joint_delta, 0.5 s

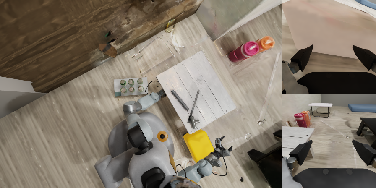R joints -74 76 30 115 12 -26 -2, 537 -232 398, 95 11 -30, 12 -99 2, 92. L joints 62 -69 -10 -49 -44 -23 11, 476 298 43, 90 -11 -42, 0 -97 25, 92. Camera 93 363 1501, 2 4 -100, 88 -48 0

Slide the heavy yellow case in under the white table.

R431472503552544472540500 L581533494401497531473500
